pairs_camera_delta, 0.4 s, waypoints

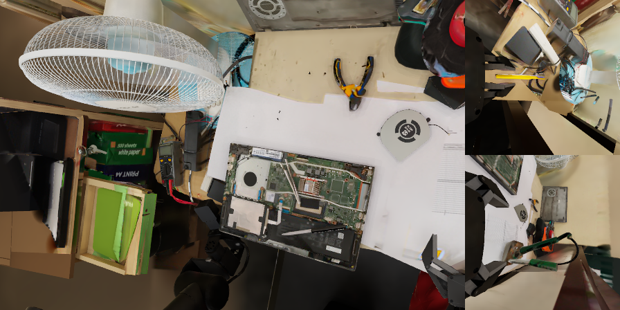R 387 119 642, 14 -95 29, 89 -1 -46, 107. L 32 117 1135, 29 -64 71, 81 -23 -54, 28. Camera 855, -44 -4 -90

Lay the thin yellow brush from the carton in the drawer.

L: position x=-2 y=+1 z=-1 grip=-28
